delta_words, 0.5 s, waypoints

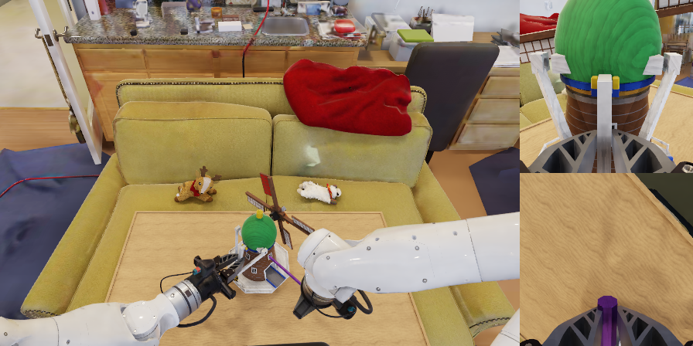R 139 751 401, 6 95 31, -69 26 -68, 12. L -42 805 527, 70 15 69, 70 0 -71, 9. Camera 979, 1 68 74, 100 -2 0

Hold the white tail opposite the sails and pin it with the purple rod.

R left 9 up 1 away 5 tipaway 0 close 12 L right 0 tipaway 0 close 9
